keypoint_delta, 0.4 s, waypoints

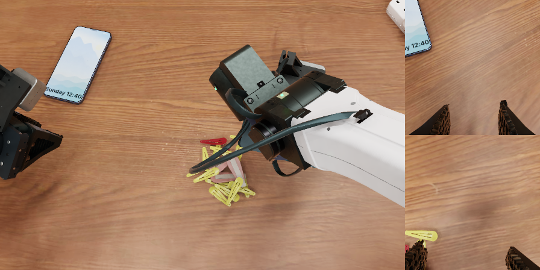R 87 620 304, 15 89 44, 95 0 -32, 64. L -262 587 292, 42 79 44, 80 -10 -59, 37. Camera 699, -5 90 44, 100 6 0

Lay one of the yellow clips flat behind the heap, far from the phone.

R466504546480516464483522447 L500492536477526461498518472
